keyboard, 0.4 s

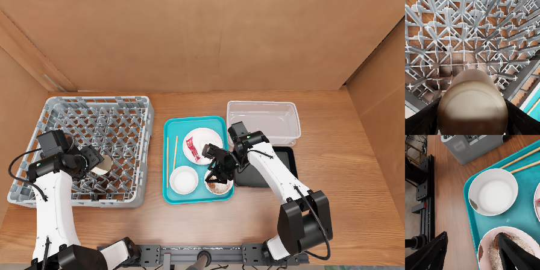R 18 740 209, -70 68 -22, 16 45 88, 51. L -405 705 246, -12 91 40, 74 -18 65, 64. Camera 905, -1 90 45, 100 1 0

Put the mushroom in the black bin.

R> d26 f18 w2 i13 q14 l10 z2 L> a4 f27 s1 j2 x41
